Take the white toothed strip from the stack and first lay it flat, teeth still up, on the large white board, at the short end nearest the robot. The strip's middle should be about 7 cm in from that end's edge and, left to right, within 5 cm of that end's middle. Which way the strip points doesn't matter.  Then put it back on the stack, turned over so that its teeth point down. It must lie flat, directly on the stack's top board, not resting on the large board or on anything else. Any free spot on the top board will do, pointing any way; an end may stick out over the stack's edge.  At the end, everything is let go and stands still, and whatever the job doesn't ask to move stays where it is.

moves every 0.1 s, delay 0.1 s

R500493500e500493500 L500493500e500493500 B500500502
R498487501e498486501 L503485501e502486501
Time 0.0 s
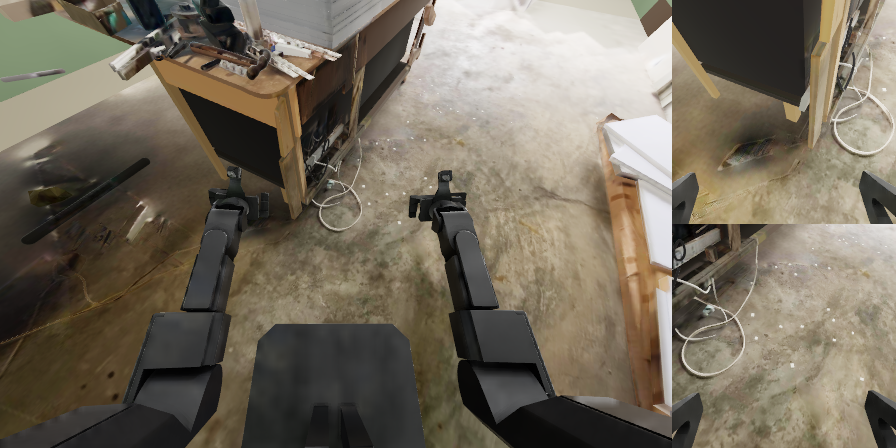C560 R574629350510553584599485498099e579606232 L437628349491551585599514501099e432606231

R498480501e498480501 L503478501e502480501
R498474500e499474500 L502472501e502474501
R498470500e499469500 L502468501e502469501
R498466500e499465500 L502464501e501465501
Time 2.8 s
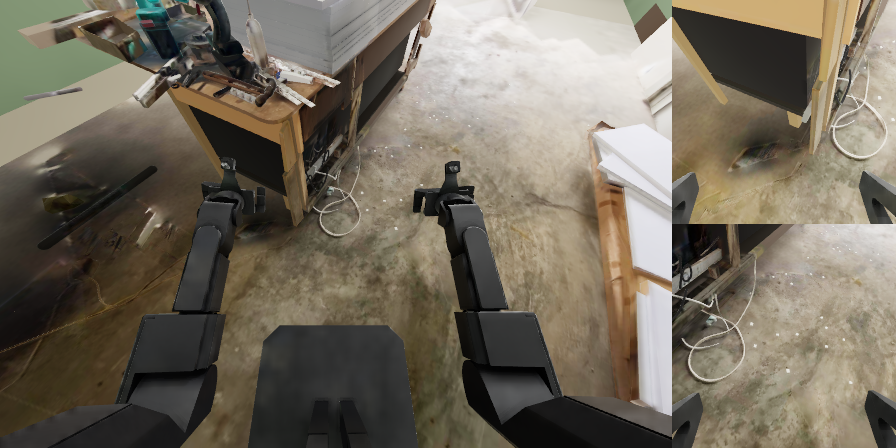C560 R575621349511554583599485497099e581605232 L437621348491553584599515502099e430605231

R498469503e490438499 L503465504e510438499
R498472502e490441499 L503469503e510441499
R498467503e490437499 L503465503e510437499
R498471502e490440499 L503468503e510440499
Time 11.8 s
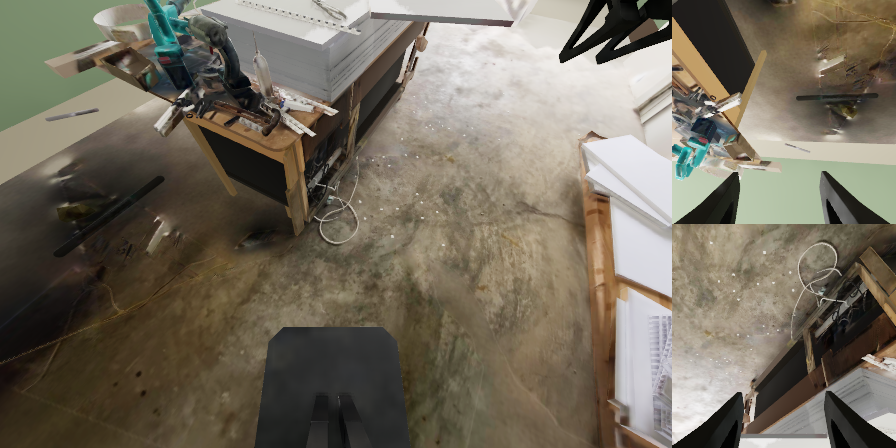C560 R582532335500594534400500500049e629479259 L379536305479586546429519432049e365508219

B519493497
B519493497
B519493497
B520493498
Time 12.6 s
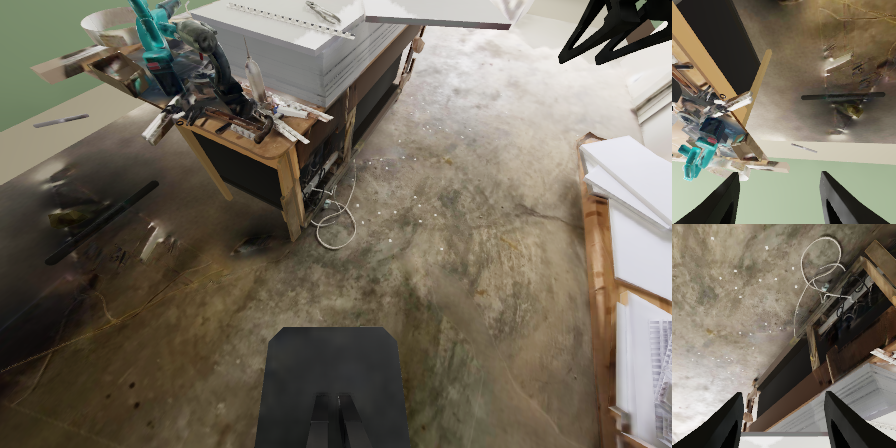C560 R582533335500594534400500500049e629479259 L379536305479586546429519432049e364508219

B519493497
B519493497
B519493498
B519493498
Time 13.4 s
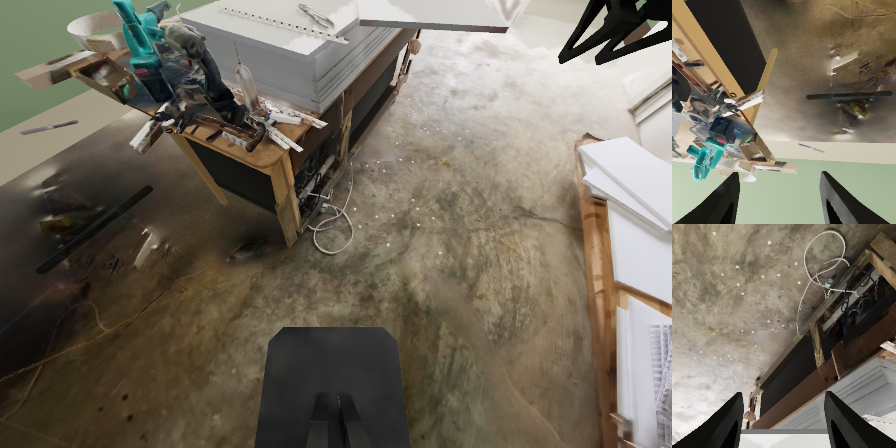C560 R582533335500594534400500500049e629479260 L379536305479586546429519432049e364508219

B519493498
B520493498
B520493498
B520493497
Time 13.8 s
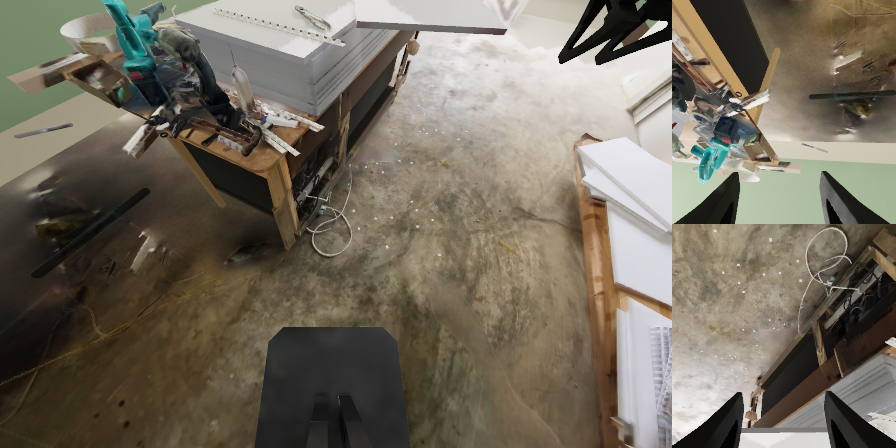C560 R582533335500594534400500500049e629479260 L379536305479586546429519432049e364508219

B520493497
B519493497
B519493497
B519493497
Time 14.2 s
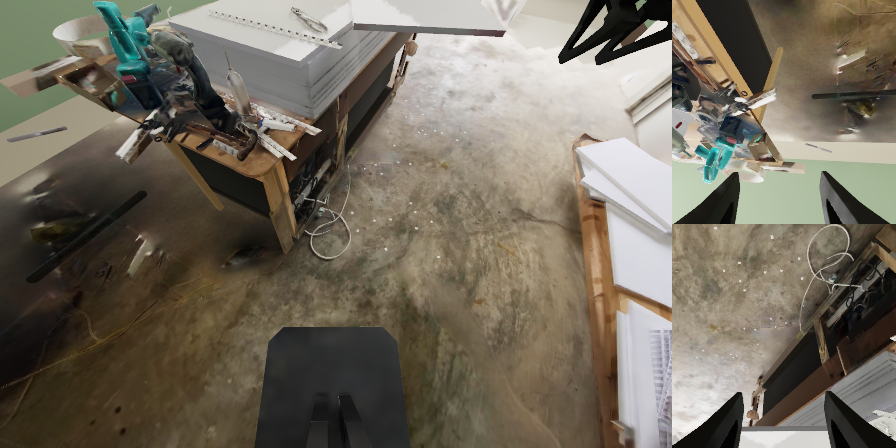C560 R582533335500594534400500500049e629479260 L379536305479586546429519432049e364508219

B519493498
B519493498
B519493498
B519493497
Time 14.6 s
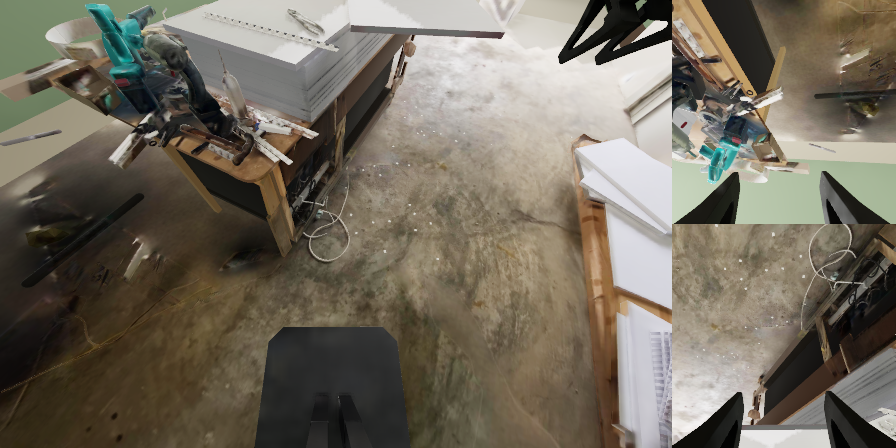C560 R582533335500594534400500500049e629479260 L379536305479586546429519432049e364508219

B519493497
B520493497
B520493497
B520493498
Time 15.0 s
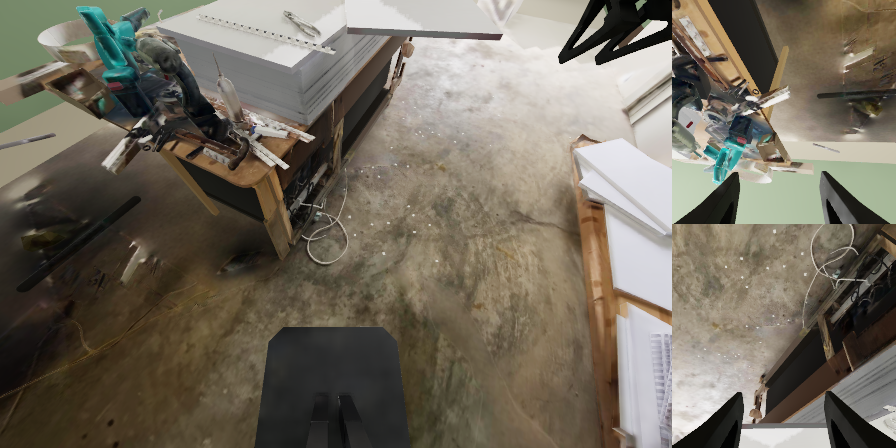C560 R582533335500594534400500500049e629479260 L379536305479586546429519432049e364508219

B519493498
B519493498
B519493497
B519493497
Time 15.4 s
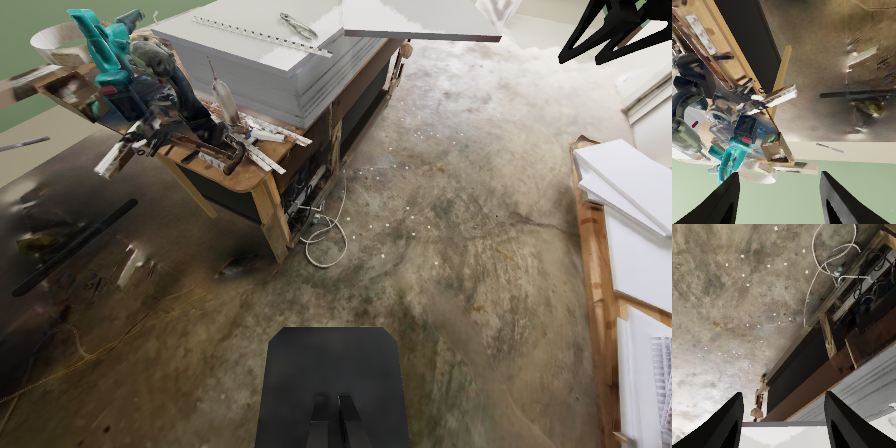C560 R582533335500594534400500500049e629479260 L379536305479586546429519432049e364508219

B519493497
B519493497
B519493498
B520493498
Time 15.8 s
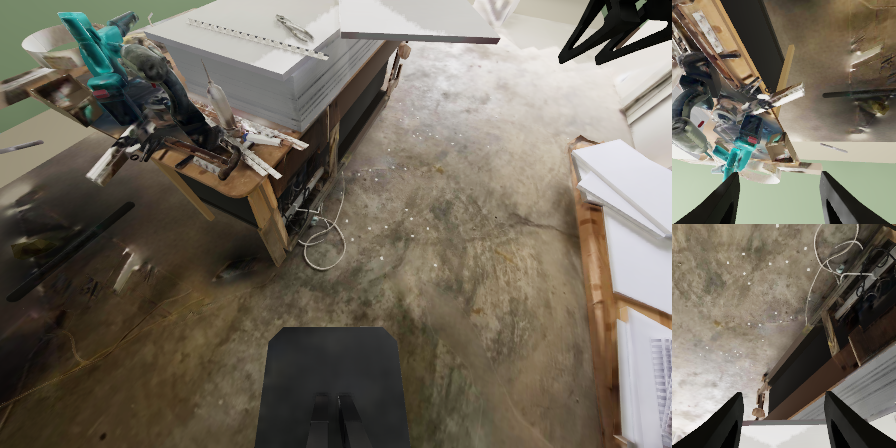C560 R582533335500594534400500500049e629479260 L379536305479586546429519432049e364508219

B520493498
B520493497
B520493497
B519493497
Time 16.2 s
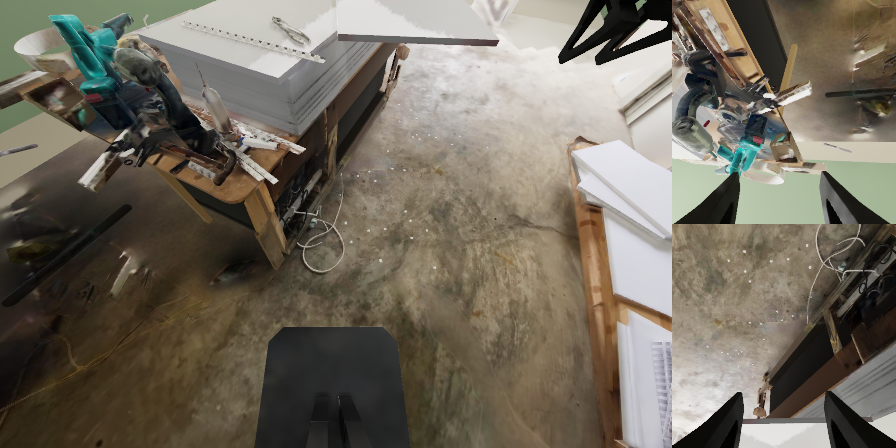C560 R582533335500594534400500500049e629479260 L379536305479586546429519432049e364508219

B519493497
B519493498
B519493498
B519493498
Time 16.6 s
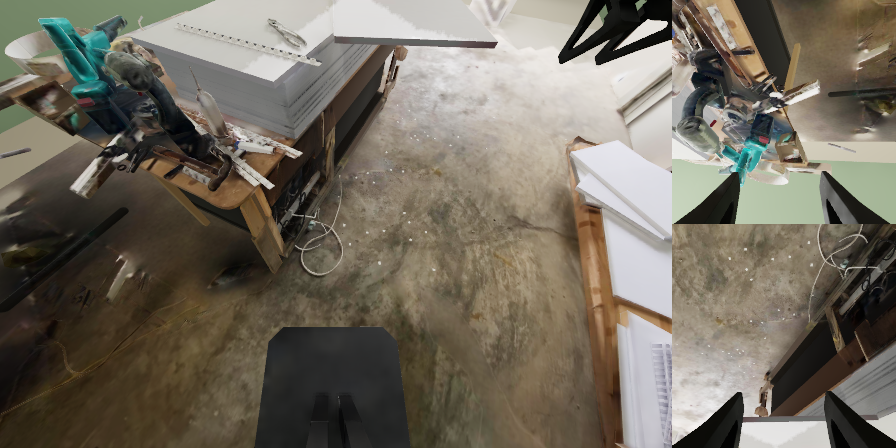C560 R582533335500594534400500500049e629479259 L379536305479586546429519432049e364508219

B519493497
B520493497
B520493497
B520493497
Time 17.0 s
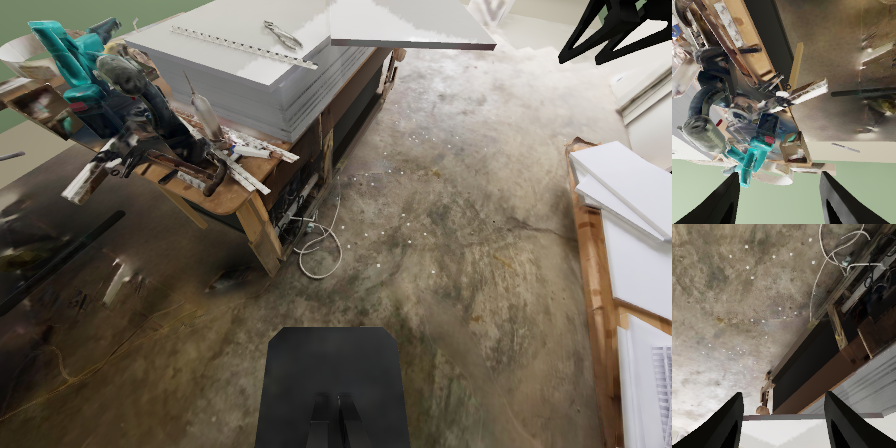C560 R582533335500594534400500500049e629479260 L379536305479586546429519432049e364508219

B520493498
B519493498
B519493497
B519493497
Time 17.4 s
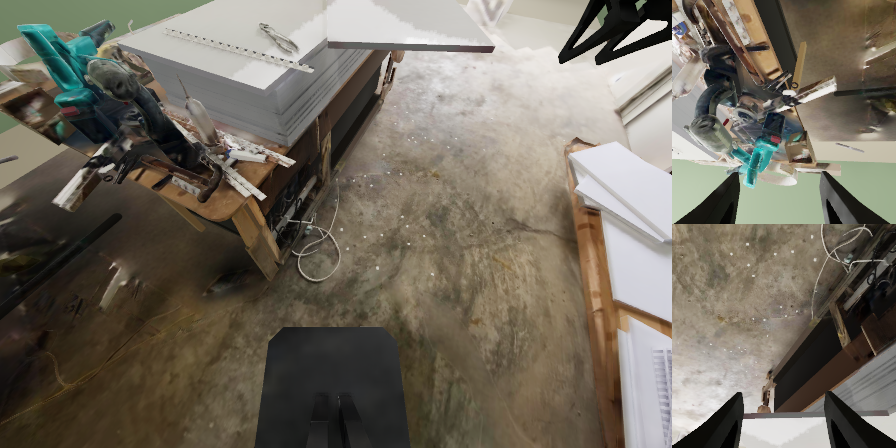C560 R582533335500594534400500500049e629479260 L379536305479586546429519432049e364508219

B519493497
B519493497
B519493498
B520493498
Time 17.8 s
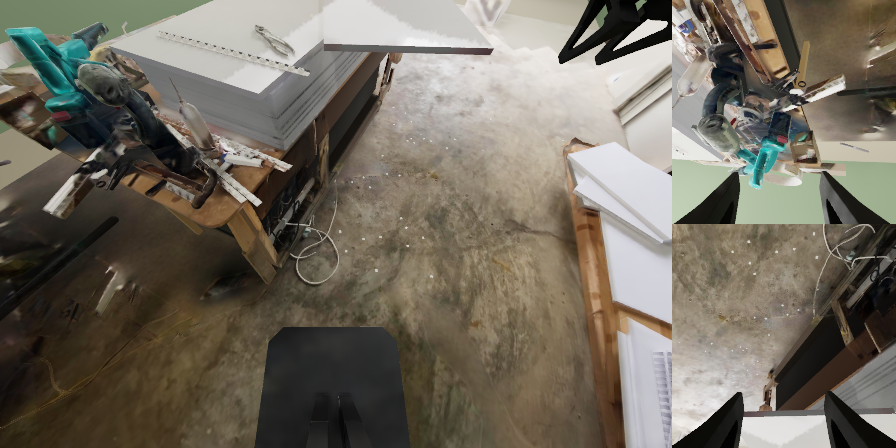C560 R582533335500594534400500500049e629479260 L379536305479586546429519432049e364508219

B520493498
B520493497
B520493497
B519493497
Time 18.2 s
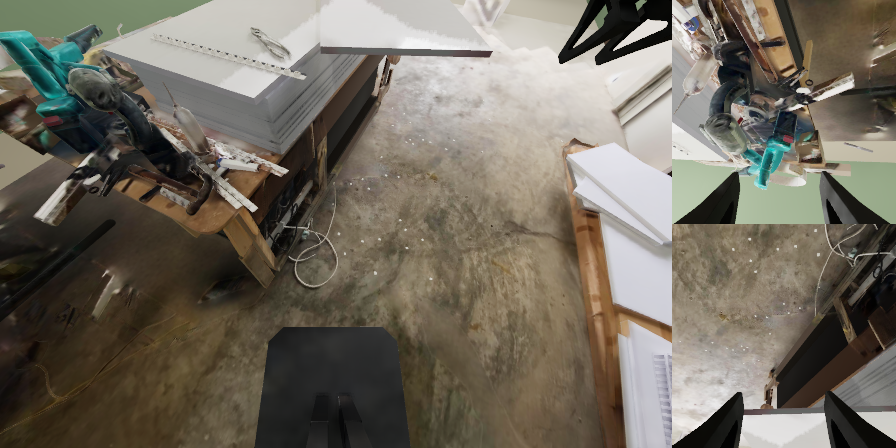C560 R582533335500594534400500500049e629479260 L379536305479586546429519432049e364508219

B519493497
B519493498
B519493498
B519493497
